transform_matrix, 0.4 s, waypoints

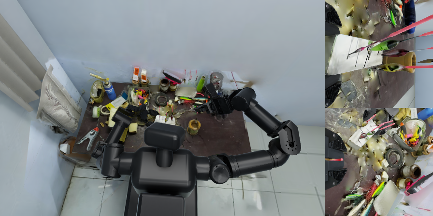R 410 -189 272, 37 42 -83, 64 -76 -10, 4. L 417 59 36, -4 -87 -50, -100 5 0, 63. Camera -181 2 1260, 50 3 -86, 7 -100 1
right matrix: 0.676 0.636 0.373 0.410 0.488 -0.765 0.420 -0.189 0.552 -0.102 -0.827 0.272; gripper: 0.004
left matrix: -0.024 -0.999 -0.042 0.417 -0.497 0.048 -0.866 0.059 0.867 0.000 -0.498 0.036; gripper: 0.063

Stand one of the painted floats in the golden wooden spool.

right matrix: 0.675 0.639 0.369 0.408 0.491 -0.762 0.423 -0.188 0.551 -0.104 -0.828 0.246; gripper: 0.000
left matrix: -0.024 -0.999 -0.042 0.417 -0.498 0.048 -0.866 0.059 0.867 0.000 -0.499 0.036; gripper: 0.022
